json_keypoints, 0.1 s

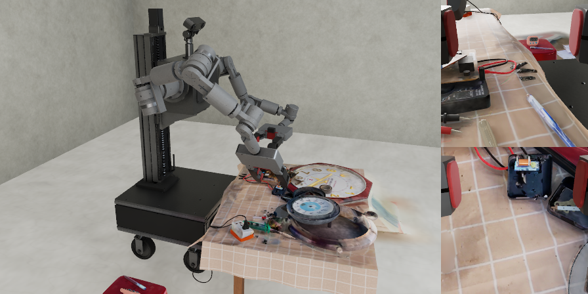R 554 -151 87, 10 68 -72, 99 -13 2, 106. L 395 162 123, -15 -99 -8, -99 15 -5, 106. Base. Camera 950 -1799 861, -35 87 -34, 93 37 0
{"right": {"points": [541.9, -233.0, 173.9, 491.6, -143.0, 85.9, 616.6, -158.9, 88.4]}, "left": {"points": [412.4, 280.7, 132.4, 332.8, 171.8, 120.2, 457.2, 153.0, 126.0]}, "base": [0.0, 0.0, 0.000]}

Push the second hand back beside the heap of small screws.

{"right": {"points": [521.0, -265.0, 158.4, 478.6, -160.7, 83.0, 602.7, -181.1, 90.2]}, "left": {"points": [412.5, 280.7, 132.2, 333.0, 171.8, 120.0, 457.0, 152.9, 126.1]}}
